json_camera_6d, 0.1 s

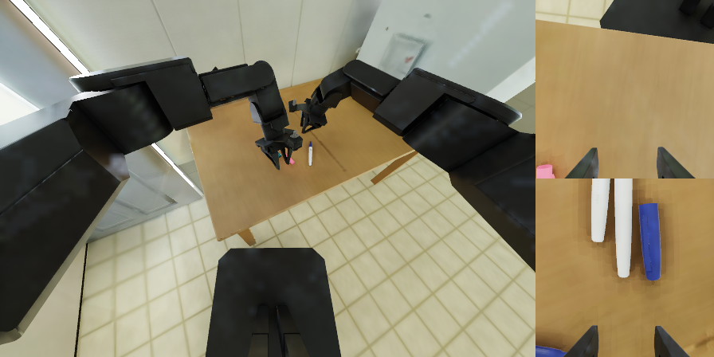R 144 -202 597, -28 37 89, -7 -93 36, 32. L 45 -47 465, 28 79 54, -83 49 -27, 33. Base. Camera 470, 0 -50 -87
{"right": {"position": [0.144, -0.202, 0.597], "rotation": [-0.959, -0.037, -0.282, -0.071, -0.930, 0.360], "gripper": 0.032}, "left": {"position": [0.045, -0.047, 0.465], "rotation": [0.481, 0.373, -0.794, -0.830, 0.486, -0.275], "gripper": 0.033}, "base": [0.000, 0.000, 0.000]}

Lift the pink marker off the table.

{"right": {"position": [0.147, -0.201, 0.602], "rotation": [-0.962, -0.028, -0.271, -0.074, -0.930, 0.359], "gripper": 0.016}, "left": {"position": [0.045, -0.046, 0.465], "rotation": [0.481, 0.373, -0.793, -0.830, 0.486, -0.275], "gripper": 0.035}, "base": [0.000, 0.000, -0.001]}
